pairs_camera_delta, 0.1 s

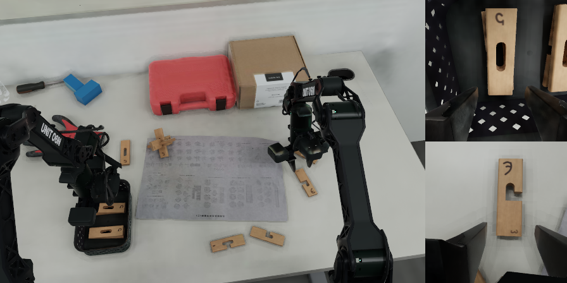R 262 73 1057, 14 84 52, -94 27 -19, 46. L -320 165 969, -1 57 82, 2 82 -57, 43. Camera 949, 0 -56 -83

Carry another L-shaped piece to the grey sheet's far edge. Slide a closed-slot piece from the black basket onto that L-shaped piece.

R: position x=+0 y=+5 z=+6 rotation rx=+0.0 ry=-0.2 rz=-0.3 grip=+1 | L: position x=+0 y=+7 z=+11 rotation rx=+0.0 ry=+0.1 rz=+0.1 grip=+1
